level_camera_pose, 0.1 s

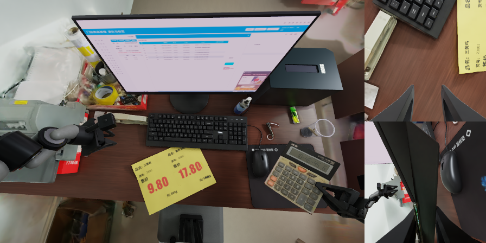R 418 512 -76, -73 37 58, 28 93 -25, 21. L -267 510 77, 39 92 3, 39 -14 -91, 31. Camera 650, -3 96 27, 100 3 0
R604628231427537558528593475021 L433628269539592503539486409031

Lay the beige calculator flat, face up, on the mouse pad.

R616632231429541557531591473000 L426628277522597510522505403029
